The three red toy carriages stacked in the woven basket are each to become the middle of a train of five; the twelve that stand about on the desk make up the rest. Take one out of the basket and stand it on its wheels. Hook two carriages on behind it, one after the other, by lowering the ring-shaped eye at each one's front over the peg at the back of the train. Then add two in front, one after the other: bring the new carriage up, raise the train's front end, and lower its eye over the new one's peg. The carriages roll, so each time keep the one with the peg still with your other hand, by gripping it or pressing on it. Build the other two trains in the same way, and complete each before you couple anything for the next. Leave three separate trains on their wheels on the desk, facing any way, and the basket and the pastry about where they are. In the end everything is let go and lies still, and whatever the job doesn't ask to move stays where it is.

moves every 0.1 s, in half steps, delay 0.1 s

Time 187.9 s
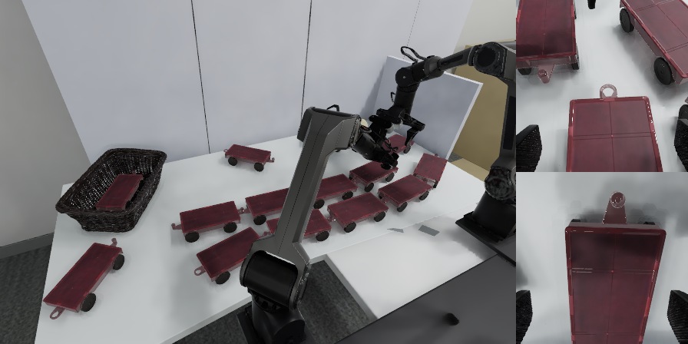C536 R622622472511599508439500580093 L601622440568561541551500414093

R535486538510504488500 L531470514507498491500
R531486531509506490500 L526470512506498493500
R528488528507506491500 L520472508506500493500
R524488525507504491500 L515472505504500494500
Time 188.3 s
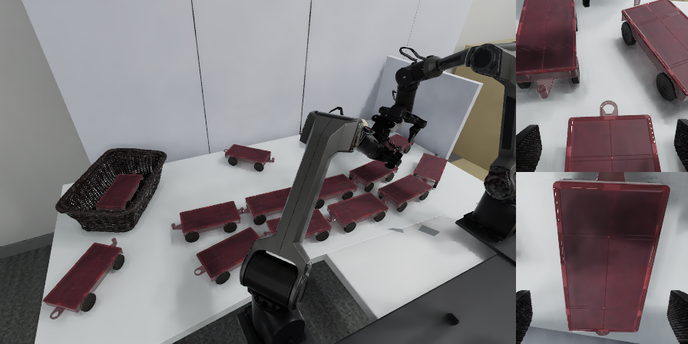C536 R627622477516598512440500580093 L604622442569558543552501415093

R524488523507504491500 L512474504505500496500
R520486520508504493500 L512472504505500496500
R518486521506504493500 L512472504505502496500
R519486523506504493500 L510476503
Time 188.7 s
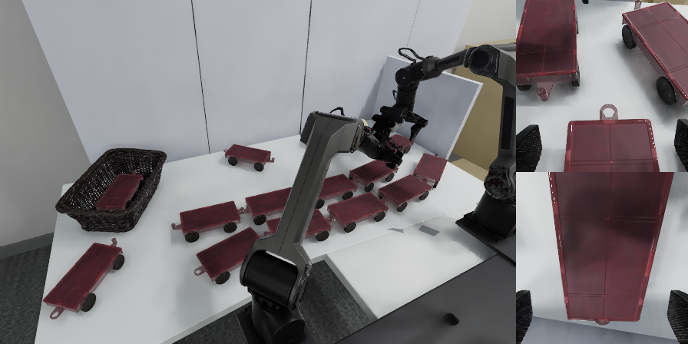C536 R629622479520597513440501580093 L604621443569557543553500415093

R518486521507504495500 L507482502
R516488515507504495500 L504490499
R511488513505504496500 L502492499
R509488512506504498500 L500494500
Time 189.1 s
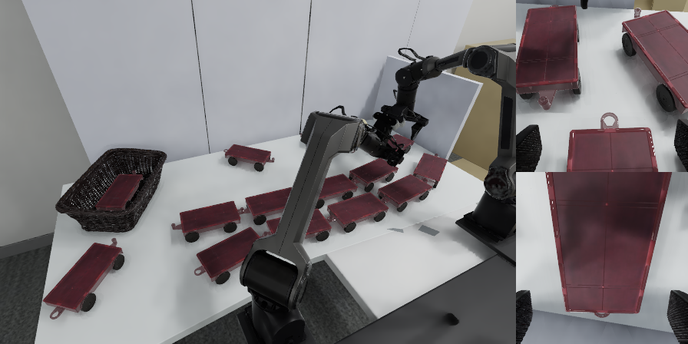C536 R630622480521597514440502580093 L605620443570556544553501415093

R508488510506504498500 L500494500
R508488510506504498500
R505488509
R503490508
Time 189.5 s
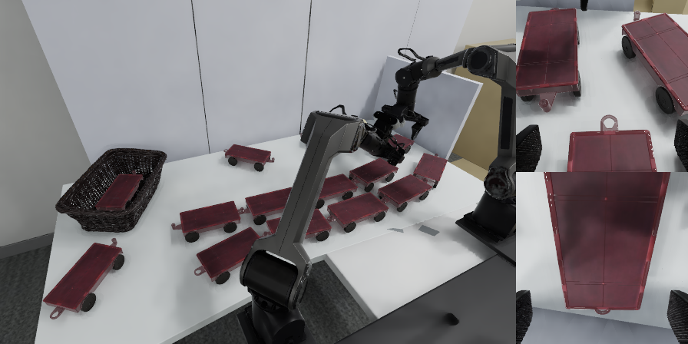C536 R631621481522596515441501581093 L605619443570556544553501415093

R501494504
R501496502
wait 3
R501516502 L508520504
R503534501 L515538505
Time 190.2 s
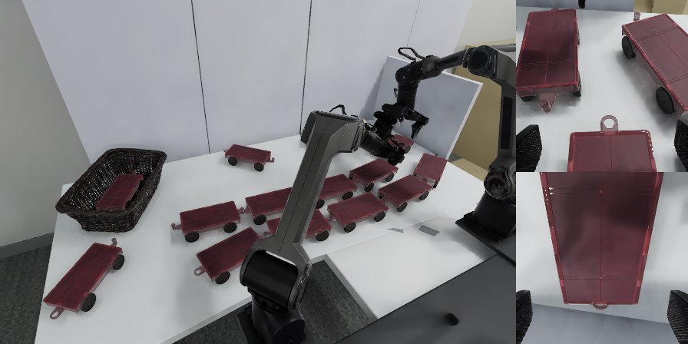C536 R631621482523596516442500581093 L605619443570556544553501415093

R501546502 L517554506
R500558500498502501500 L516566503
R499564498 L511564500
R499564496 L505558502
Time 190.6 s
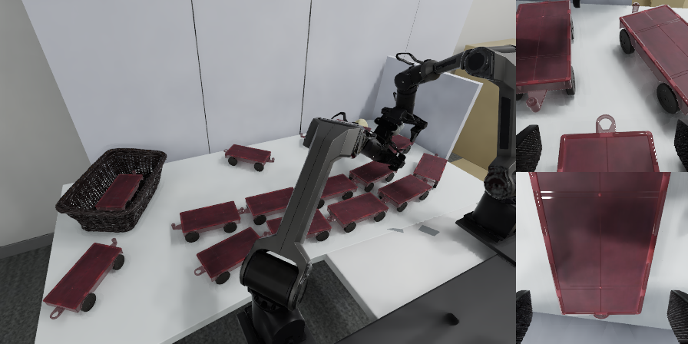C536 R632625482523596516443500582093 L608625444571555543552501414093

R499560496 L501550504
R499556496 L501546502
R499540498 L501534502
R500528496 L500522500
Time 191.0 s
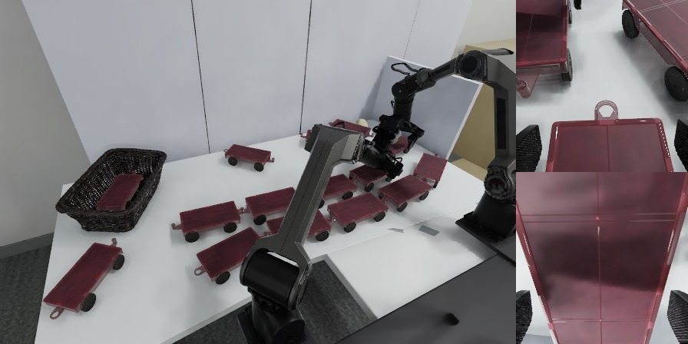C536 R632633482523596515444500583093 L608632444571555544552501415093

R500518496 L498514501
R500516496 L498512501
R500514494498498501469 L498512501
R498512494498498501469 L500512500
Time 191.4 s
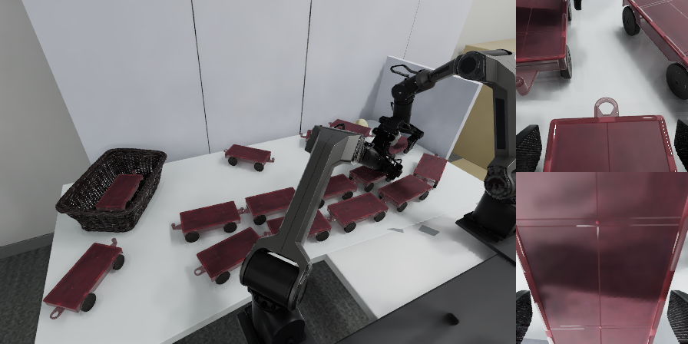C536 R632634482523596516444500583087 L608633444571555544552501415093

R499508496497498499482 L500510500
R499504496497498499489 L500508500
R499486496498498501488 L500504500
R499468496500498500488 L502500499
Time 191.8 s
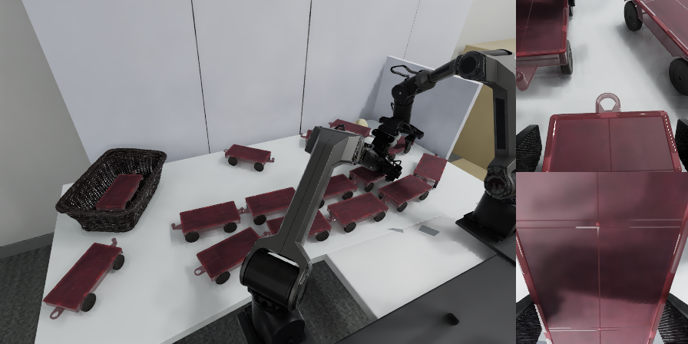C536 R632634482523596516444500583075 L608634444570556544553501415093

R501452491500492500490
R503436484500486500490
R509450471500472500490 L500500500501502502469
R514470458498460501490 L500500500501502502469
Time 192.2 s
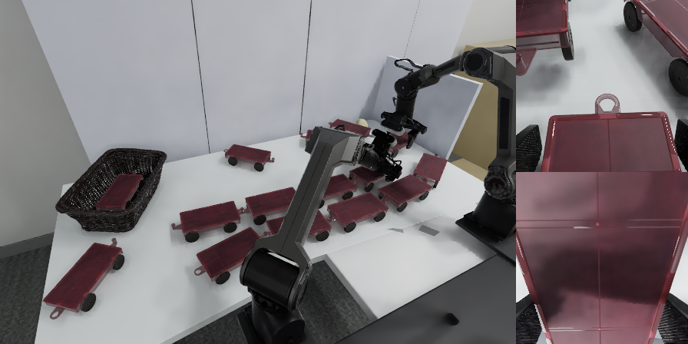C536 R633627481523596518439500579075 L608634444570556544553501415087

R512500464498464501490 L499500498500500500482
R505516479501472502490 L499500498500500500488
R499516492503484503490 L499500498500500500488
R497514499503490501490 L499500498498500501488
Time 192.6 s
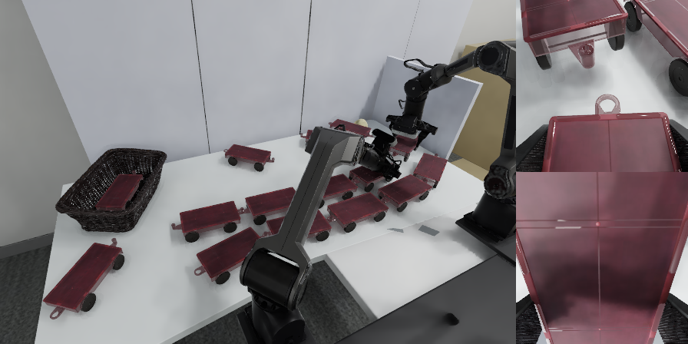C536 R635628475520596518427502568075 L608634444570556544552502415075

R497510503503494501490
R498510505
R499514503
R500518500
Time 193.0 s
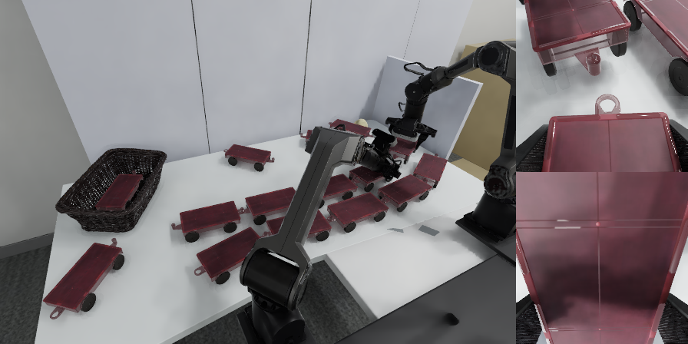C536 R635630475519596520425501566075 L608634444570556544552502415075

R500520500
R498516501
R498510501
R498506501
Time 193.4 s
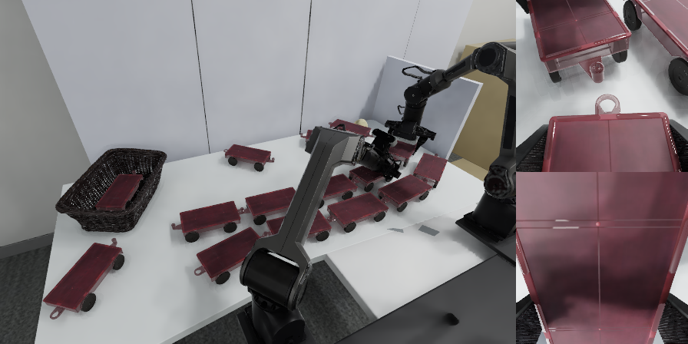C536 R635632475519596520424501566075 L608634444570556544552502415075

hold
hold
R501506502 L500486500
R501508502 L500472500
R501510504 L500460500
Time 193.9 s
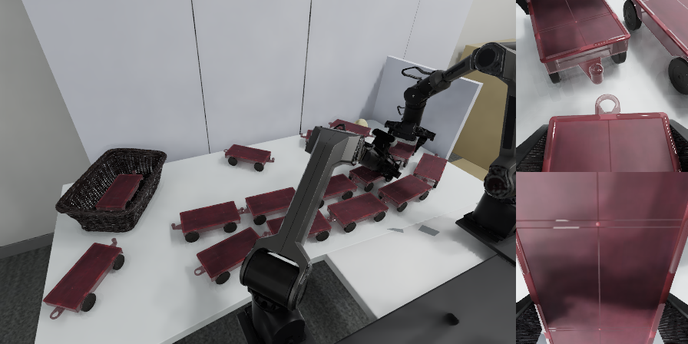C536 R635633475519596520424501565075 L608634444570557544552501415075

R503510503 L500450500
R503506503 L503452501
R501504502 L503460501
R500504500 L503474501
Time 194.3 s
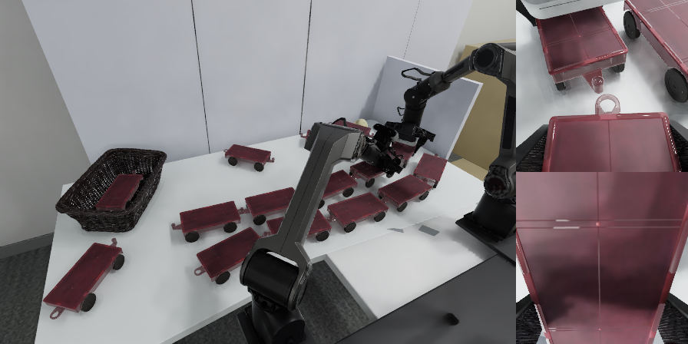C536 R636634475519596520424501565075 L608630444569557544553501415075

L504480500
R492504495 L503480501
R485502488 L503480501
R487502488 L505480502
